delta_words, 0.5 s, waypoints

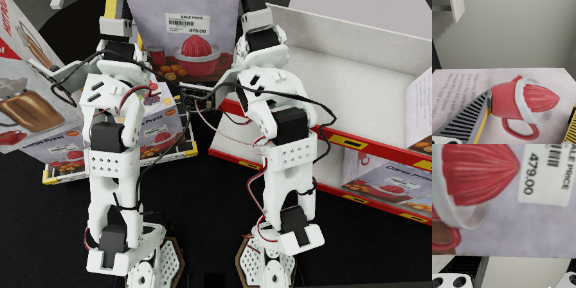R 28 193 269, -29 -4 96, -3 -100 -5, 58. L -95 197 267, 11 -14 98, 4 -99 -14, 58. Camera 563, 0 91 42, 100 0 0

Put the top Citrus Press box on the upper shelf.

R right 75 down 8 near 28 tipnear 2 cw 15 close 1 L right 95 down 7 near 4 tipnear 2 cw 15
